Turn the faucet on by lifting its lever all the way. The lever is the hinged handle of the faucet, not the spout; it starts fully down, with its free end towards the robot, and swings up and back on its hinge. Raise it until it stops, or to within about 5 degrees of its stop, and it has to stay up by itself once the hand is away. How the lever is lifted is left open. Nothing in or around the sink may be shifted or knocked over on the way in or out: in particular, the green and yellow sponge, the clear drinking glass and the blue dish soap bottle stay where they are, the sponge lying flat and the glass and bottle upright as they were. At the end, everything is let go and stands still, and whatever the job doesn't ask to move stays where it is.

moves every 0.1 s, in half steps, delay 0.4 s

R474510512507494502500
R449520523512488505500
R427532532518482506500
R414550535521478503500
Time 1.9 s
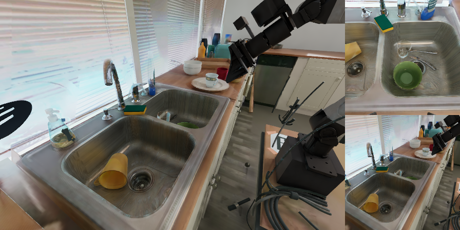C533 R554545381435568535549501587075

R411562532520474501500
R414564529520474501500
R414562529520472501500
R413562528521472503500
R413562525521472503500
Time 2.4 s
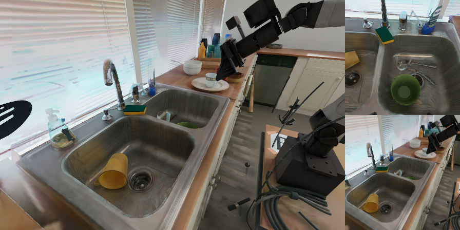C533 R542546388429559538543495590075

R413562525523472502500
R415562524523472502500
R415560524523472502500
R410552525524472506500
R406542526525470507500
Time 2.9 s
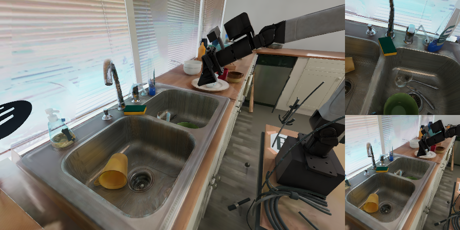C533 R528552394423552536533486593075

R403530528525470510500
R403526528526470512500
R406528529526472512500
R416534528523474509500
R438532520518480506500
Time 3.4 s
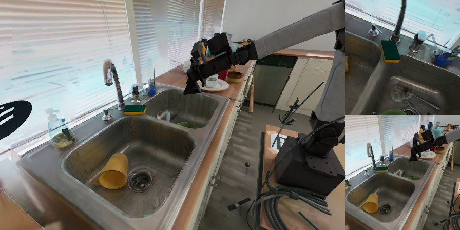C533 R512563401417547530519474595075

R448532516515482503500
R454530514515484503500
R454530514513484502500
R462536511510486499500
R470540508509488498500
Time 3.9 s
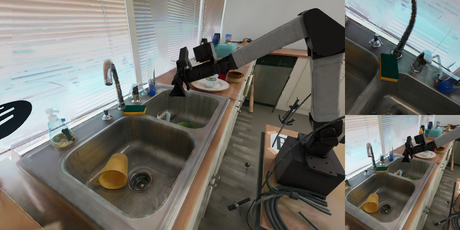C533 R498566405411538525510464593075

R476540505506488498500
R477540504506490498500
R478540506505490496500
R480540507505492496500
R480538507505492496500
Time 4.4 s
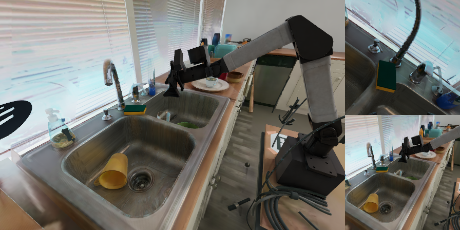C533 R491567408408533521505457590075

R488538505503494495500
R493538504502494496500
R496538501500496494500
R496538501500496494500
R497542503499496493500
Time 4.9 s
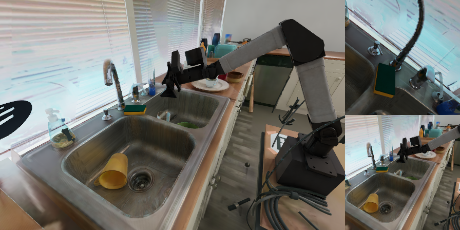C533 R488567409407532519503455589075

R498542501499496493500
R500538500498498494500
R501524502
R501510502
R503502503
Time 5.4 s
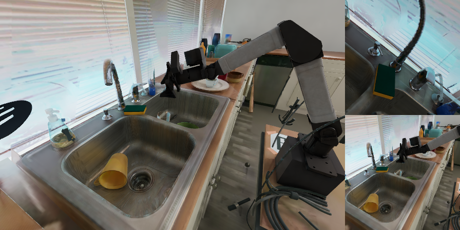C533 R487568409407531518502454589075

R503502503
hold
hold
hold
hold
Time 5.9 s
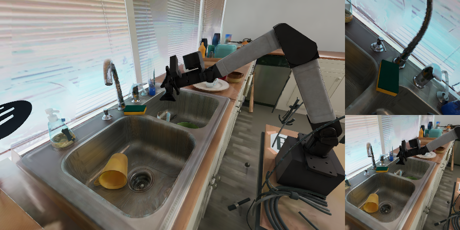C533 R487572409407534517500455589075

R478512514501500502500
R454522529503500503500
R457520527
R451516532504500505500
R444506533505500509500
R444494533506500510500
R445496531506500510500
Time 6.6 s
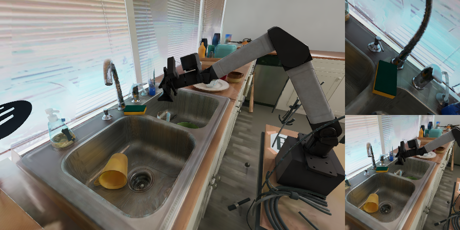C533 R483575411407533517500454589075

R444496533506500510500
R438486535507500515500
R444482533509500516500
R453478528509500516500
R454472526509500516500
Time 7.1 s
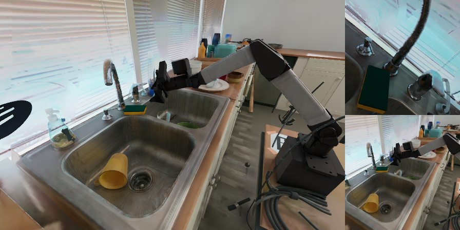C533 R470577418405526518503451587075

R456466522510500518500
R459464520510498518500
R466468513509498516500
R469470511509496516500
R476472505507496515500
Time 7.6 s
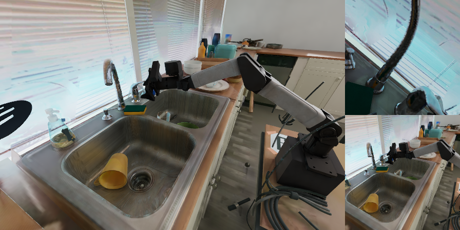C533 R459574424403514520509447584075

R477468504507496515500
R483464502507496515500
R486460499507498515500
R490458498508498512500
R492456497508498512500
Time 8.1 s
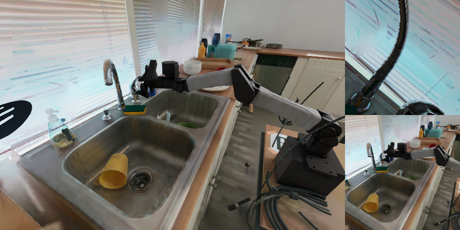C533 R453571427402503519514443581075

R495456497506498510500
R499460496504498507500
R499464496502500506500
R499468496
R500468497
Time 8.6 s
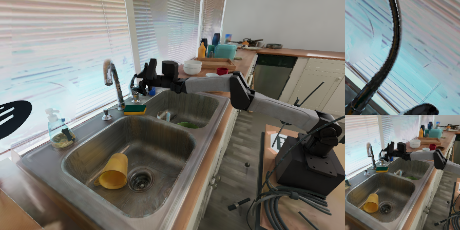C533 R452566428402495518518441579075

R499468496
R499478496
R499478496
R499486496
R499492496
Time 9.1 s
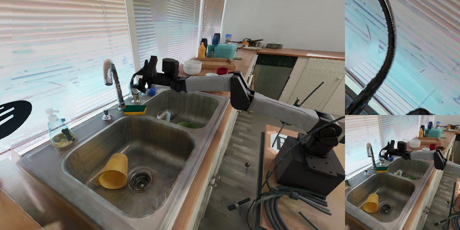C533 R451562428402492518519441578075

R500496497
hold
hold
R518498487494500487500
R537496479488498476500
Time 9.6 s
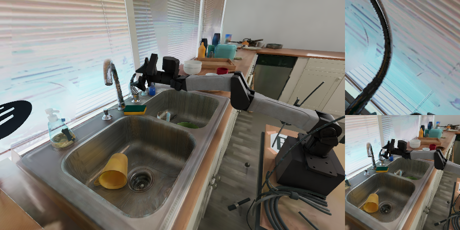C533 R451560428402490518520440578075

R561478466486500475500
R572428461493500485500
R571408460496500493500
R572410461497500497500
R574436460499500496500
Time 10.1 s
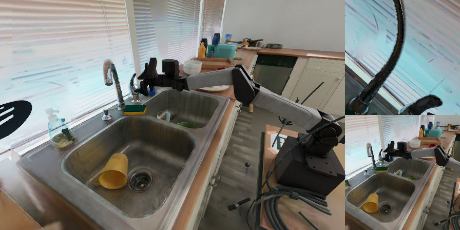C533 R455569426402506518512444582075

R574466460496500493500
R555480469498500494500
R546476474
R541470477500500500500
R543466479
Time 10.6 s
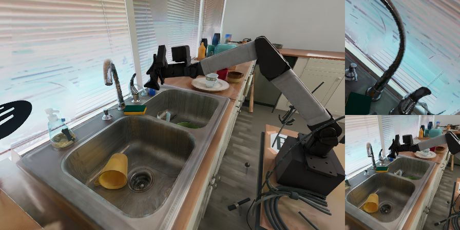C533 R471559417403517517506448585075

R537458481503500503500
R531458484
R527462485
R525470486
R525476486501500502500
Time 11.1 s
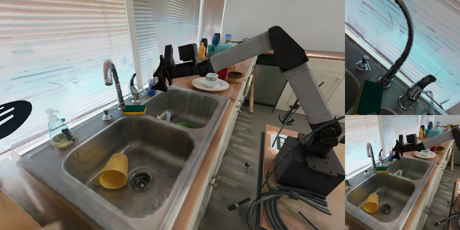C533 R478560413404522517504450587075

R525474486
R524470488
R519472489
R515474493
R512478495
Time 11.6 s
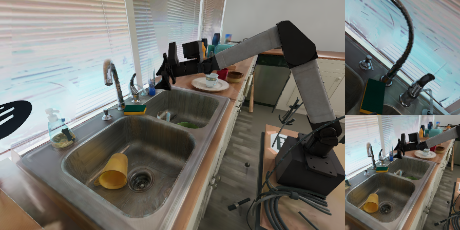C533 R481558412404523517503450587075

R512480495
R510480494
R509480495
R504482499
R501488502
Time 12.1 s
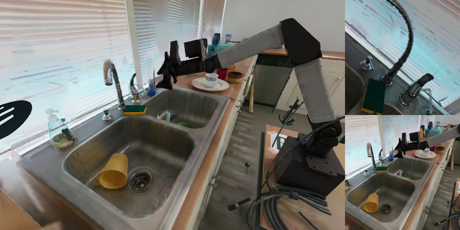C533 R483557411404523517503451587075

R498496501
hold
hold
hold
hold
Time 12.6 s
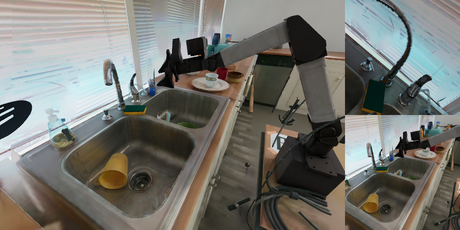C533 R484554410404522517504450587075

hold
hold
hold
R500504500
R500504500
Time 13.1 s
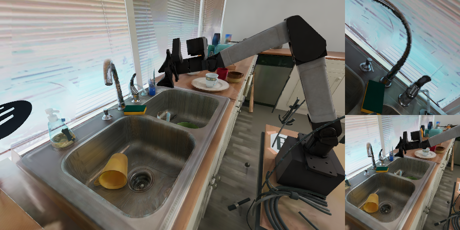C533 R484554410404521517504450586075

R500504500
R500504500
R500504500
R500504500
R500504500
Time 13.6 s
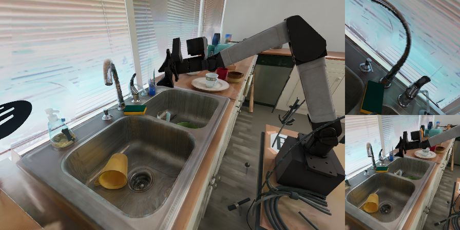C533 R484554410404521517504449586075

hold
hold
R500504500
hold
hold
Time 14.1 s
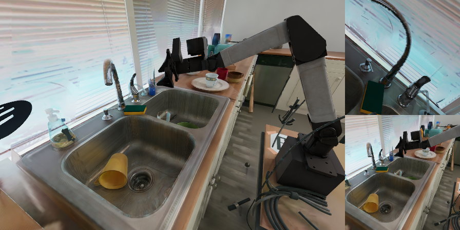C533 R484554410404521517504449586075

done
